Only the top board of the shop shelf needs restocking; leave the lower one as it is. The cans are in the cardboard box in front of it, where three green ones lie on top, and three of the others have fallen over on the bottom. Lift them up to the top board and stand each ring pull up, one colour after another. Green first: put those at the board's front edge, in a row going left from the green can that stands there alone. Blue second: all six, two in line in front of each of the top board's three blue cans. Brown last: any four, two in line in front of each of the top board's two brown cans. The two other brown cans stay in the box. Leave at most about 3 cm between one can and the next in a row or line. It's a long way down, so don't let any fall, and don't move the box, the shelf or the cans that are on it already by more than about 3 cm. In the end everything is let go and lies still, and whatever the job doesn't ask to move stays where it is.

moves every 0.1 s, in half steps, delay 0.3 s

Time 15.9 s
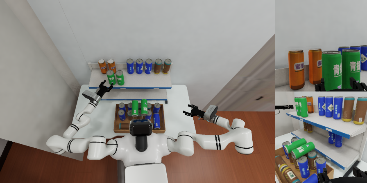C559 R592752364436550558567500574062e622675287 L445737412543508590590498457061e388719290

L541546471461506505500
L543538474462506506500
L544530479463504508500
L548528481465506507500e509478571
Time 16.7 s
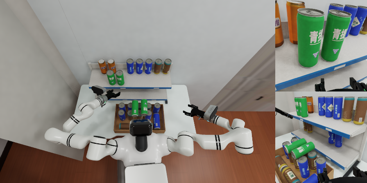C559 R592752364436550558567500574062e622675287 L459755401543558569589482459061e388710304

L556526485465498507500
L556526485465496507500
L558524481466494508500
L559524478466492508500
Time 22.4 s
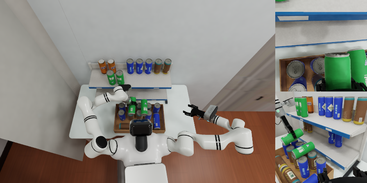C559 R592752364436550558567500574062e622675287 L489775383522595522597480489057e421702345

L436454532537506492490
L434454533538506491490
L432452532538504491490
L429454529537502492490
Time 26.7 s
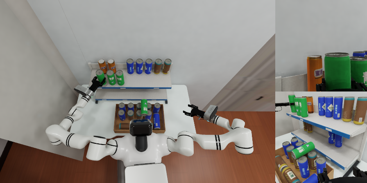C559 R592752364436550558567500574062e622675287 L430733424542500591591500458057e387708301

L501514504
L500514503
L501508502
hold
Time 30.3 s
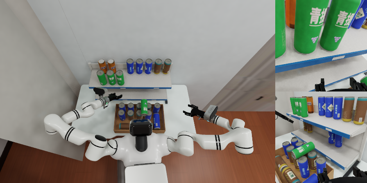C559 R592752364436550558567500574062e622675287 L463761399546562563589473463061e391688312

L572518485475498504500
L574518478477498503500
L573518477475496504500e557514565
L572518475476498505500
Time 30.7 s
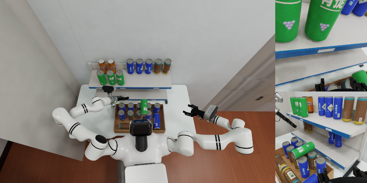C559 R592752364436550558567500574062e622675287 L476768395543575551590468471061e397693324

L575518473476496505500
L572518470476496505500
L572514470478496504500
L544508479487498503500
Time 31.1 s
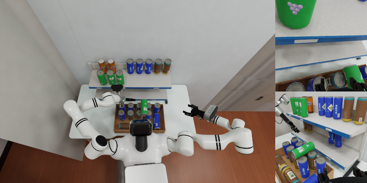C559 R592752364436550558567500574062e622675287 L489772391538584538592467482061e409695337

L540506480491498505500
L537510482488494507500
L546508477488498504500
L526506485491500502500
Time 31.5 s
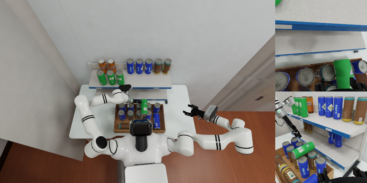C559 R592752364436550558567500574062e622675287 L500775387534590529594468489061e422695345

L520504487494500502500
L520504490494496502500
L523504487494498502500
L517506489494498502500
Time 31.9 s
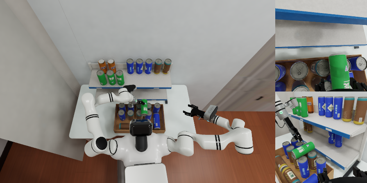C559 R592752364436550558567500574062e622675287 L506776384531592523595470494061e430695349

L515504491494498502500
L514504489
L514504489496498501500
L513504490
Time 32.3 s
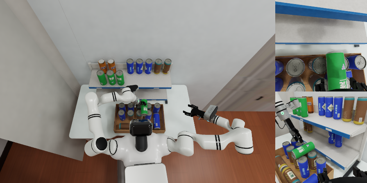C559 R592752364436550558567500574062e622675287 L509777382529594520596471497061e434695350

L509502495
L505500496
hold
hold
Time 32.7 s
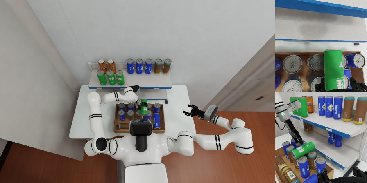C559 R592752364436550558567500574062e622675287 L511778380528594518596472499061e437695351

L508522504498500501500
L512540506
L514536505
L512530503
L509528505
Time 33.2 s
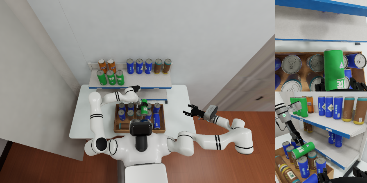C559 R592752364436550558567500574062e622675287 L512780381527595518596473499061e439696351

L507526502
L507520502
L505516504
L505514504
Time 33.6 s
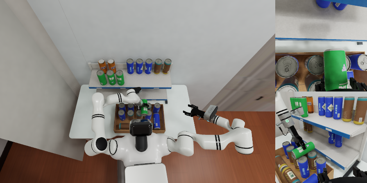C559 R592752364436550558567500574062e622675287 L514787382527595517596473499061e442700351

L504514502
L504514502
L504512502
L502508503
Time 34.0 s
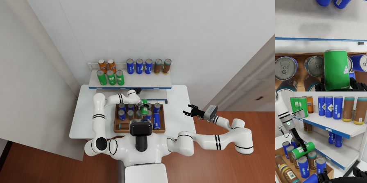C559 R592752364436550558567500574062e622675287 L515790382527595517596473499061e443702351

L501502502
hold
hold
hold
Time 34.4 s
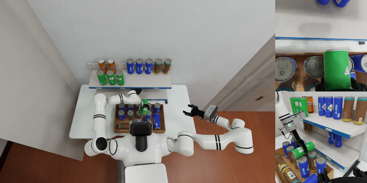C559 R592752364436550558567500574062e622675287 L516792383527595517596472499061e444703351

L500500500500498500460
L500500500500498500460
L500500500500500500460
L500500500500500500460
L500500500500500500460
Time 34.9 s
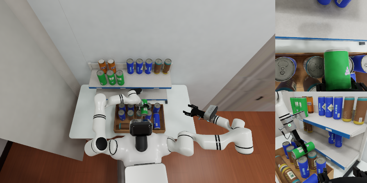C559 R592752364436550558567500574062e622675287 L516792383527595517596472500056e444704351

R496506505490500497500 L500476500
R492514509482500496500 L500454500
R487514513479498496500 L494434505497494492490
R484514512479498496500 L483432508492488486490
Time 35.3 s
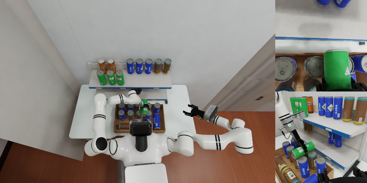C559 R592753364436551557567501574062e622674287 L515791382527595517596473500056e443703351

R483512513480498493500 L463440511488482481490
R481514512480500493500 L451448512487478480490
R481514512480500493500 L441454512486474478490
R480514510480500493500 L441456512486474475490
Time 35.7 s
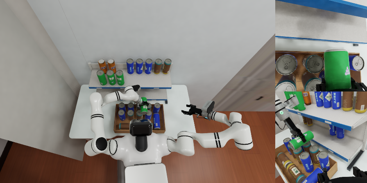C559 R590756366437561549568512572062e621672291 L514779382533593514594466506056e437698350

R479512511481500492500 L439460512486472475490
R477512510482500493500 L439460512485472477490
R477512510482500493500 L439460512485472477490
R476514508482502493500 L439462512485470477490
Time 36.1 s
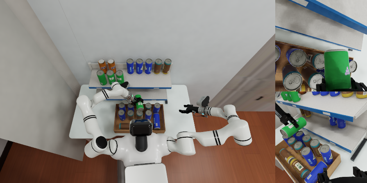C559 R586760368441571539571522567062e620670295 L503770384545588511585453525056e422698345

R475514507487502493500 L436462512486470475490
R475514507487502493500 L437462510486472475490
R476514505485504494500 L436464512486470475490
R475512507487502493500 L437464510487470477490
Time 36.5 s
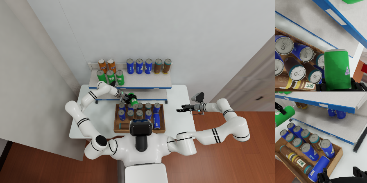C559 R582763369446579530574528561062e620670300 L492762386558581512569444545056e408699337

R472514504487504493500 L437466510487470477490
R471514505488504491500 L437464513488470474490
R472516504488504491500 L436466512489470476490e466494446
R472516506490504493500 L436468512489468476490e469492446
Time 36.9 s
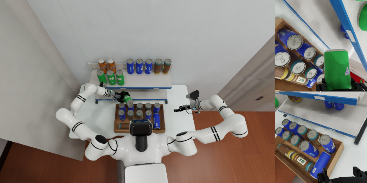C559 R579767369451584522579531553062e620671304 L479755387568572518548439563056e398701326

R471516505490504493500 L435464517489468476490
R470516503488504491500 L433466518491468475490
R468516504488504491500 L437468516491470475490
R467516503491504492500 L437470516491470475490
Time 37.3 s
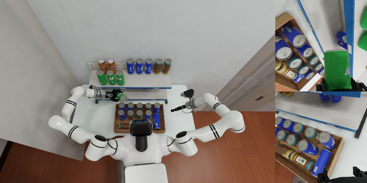C559 R574771370458589516584532545062e619672309 L467748390574561527523439575056e392701316

R467518500491504492500 L436468519491470475490
R467520500490504490500 L436470519491470475490
R466520498490506490500 L435470520492470473490
R463520498491506489500 L436470522492470473490
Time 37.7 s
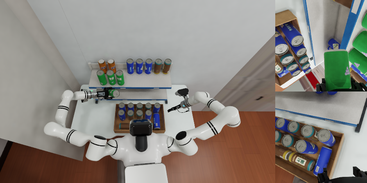C559 R569774370465593511588530536062e617673317 L454742393577550539496442582056e388703307

R466520498493506490500 L437472523492470473490e495498476
R466518498493504490500 L438472525492472473490e495496481
R469520496494506489500 L434472528493472475490
R466520496494506489500e479524541 L436472529493472475490
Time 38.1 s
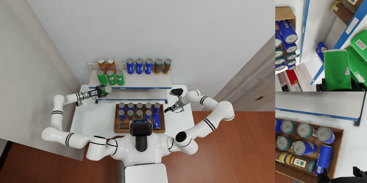C559 R563779370472596506593525526062e613674325 L441737397575540553469451582056e387704301

R465520494494506489500e477528543 L440474531494470472490
R469526489493508488500 L441476535494470472490
R467524490495508486500 L445482540494472472490
R464522492496506488500 L448482545494472472490
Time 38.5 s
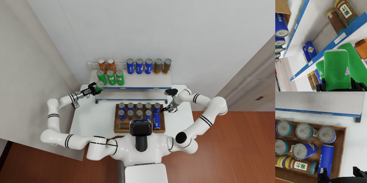C559 R558783370480598503597519518062e608677333 L428733402569531565445464576056e386705298

R464522490497506490500e465528540 L460486546494476472490
R471518492499506488500e471532535 L473490544496480478490
R479518489498504491500 L482490536497484482490
R483516491498504494500 L493492530498488484490
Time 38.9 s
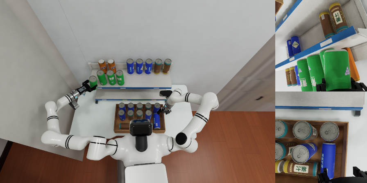C559 R552788368489599501599511509062e601680342 L416732410560523577425481564056e386707297

R485512494498502494500 L498494527500492487490
R489508496501502494500 L500494523500494490490
R489506496502502496500e491522512 L499492521500494490490e500496510
R491506495500502497500e495526509 L499492518501494492490
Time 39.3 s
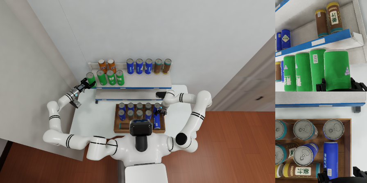C559 R548791366495600500600505504062e596684347 L412732417553520582417492556056e387709299

R495510491498502497500 L496486518500494493490
R494508495498502497500 L499488518500494493490
R492506499 L501490517501496494490
R496504498 L502490509
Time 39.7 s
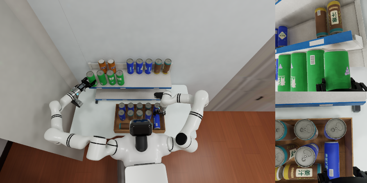C559 R546792366498600500600502502062e593687349 L412734420551519584415497552056e387710301

L501490504
L501490504
L501490504
L501490502
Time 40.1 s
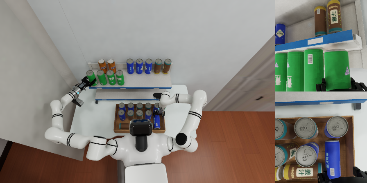C559 R545793365499600500600501501062e592688350 L411733422549519585414500550056e388710302

L501490502
L501492502
L501494502
L500496500
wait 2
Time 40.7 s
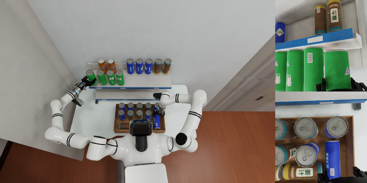C559 R545793365499600500600501501062e592688350 L412733423549518585413500550056e388710302

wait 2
R501526502500502497500 L500508510
R501552502 L500518520
R499566498 L502524516
R498572497e502568506 L505522509
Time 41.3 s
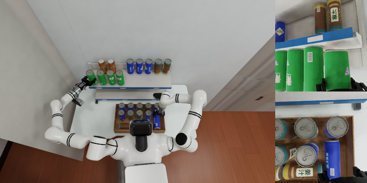C559 R545794365500600500600500500062e592689350 L411732423549517585413500550056e388710302

R498558497e506566501 L502516503
R501560492 L501512502
R502560496 L502506499
R499554496 L502506499
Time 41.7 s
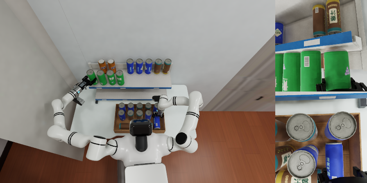C559 R545806366500600501600500500062e590698352 L411735426549517585413500550056e389712305

R499534498e505544494 L502506499
R500528497e508542491 L500506500
R505530496 L500504500
R502528496
